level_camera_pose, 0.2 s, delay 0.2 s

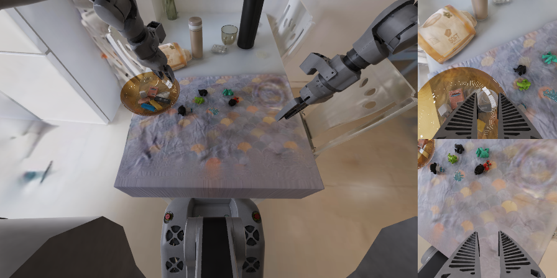R 277 492 386, -35 94 3, 86 31 40, 43. L -179 500 600, 13 93 33, 92 1 -39, 43. Base. Head 0 60. Camera 633, 0 86 51, 100 0 0
R569623347465594503586531540043 L455625400513593533592501461043 B500500500 E500500

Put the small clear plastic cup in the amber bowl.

R569623347465594503586531540044 L444639404512593535595500468039
